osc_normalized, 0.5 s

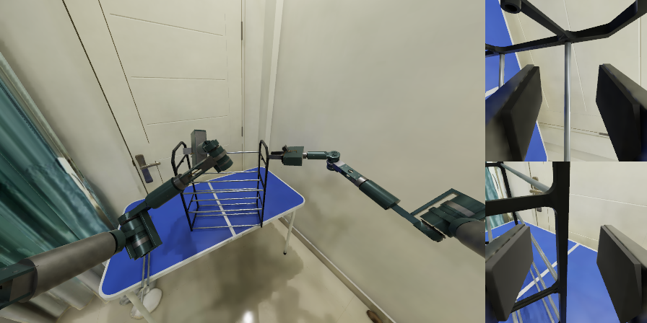R 776 -162 406, 42 89 -20, 91 -42 0, 39. L 692 237 460, 75 50 -42, 47 5 88, 33. Base. Camera 99 -1 730, 88 0 -47, 1 -100 0

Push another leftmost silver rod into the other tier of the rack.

[-0.016, -0.028, 0.001, 0.000, 0.000, 0.000, 0.01, 0.001, -0.003, 0.000, 0.000, 0.000, 0.000, 0.21, 0.000, 0.000, -0.007]
